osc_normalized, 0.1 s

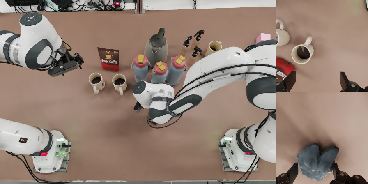R 144 -111 18, -17 -36 -92, 88 -47 1, 71. L 332 358 263, 1 1 -100, -39 92 0, 85. Camera -89 8 1036, 36 2 -93, -1 -100 -2

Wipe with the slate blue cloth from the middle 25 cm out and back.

[-0.002, 0.082, -0.004, 0.000, 0.000, 0.000, 0.29, 0.000, 0.000, 0.000, 0.000, 0.000, 0.000, -1.00]
